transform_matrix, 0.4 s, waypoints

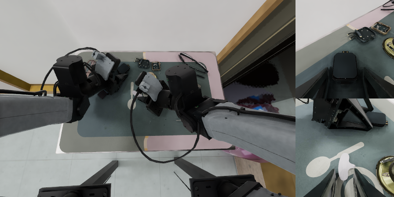R 320 19 16, 36 68 -64, 88 -48 -2, 28. L 420 101 14, 65 -59 -48, -67 -74 1, 53. Camera 171 20 453, 30 -5 -95, -5 -100 4
right matrix: 0.320 0.876 0.362 0.320 0.550 -0.483 0.682 0.019 0.771 -0.019 -0.636 0.016; gripper: 0.028
left matrix: 0.365 -0.670 0.646 0.420 -0.318 -0.742 -0.590 0.101 0.875 0.010 -0.484 0.014; gripper: 0.053

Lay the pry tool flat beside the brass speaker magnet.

right matrix: 0.321 0.879 0.353 0.316 0.555 -0.477 0.682 0.018 0.768 -0.023 -0.641 0.010; gripper: 0.029
left matrix: 0.367 -0.667 0.649 0.421 -0.318 -0.745 -0.586 0.101 0.874 0.009 -0.485 0.011
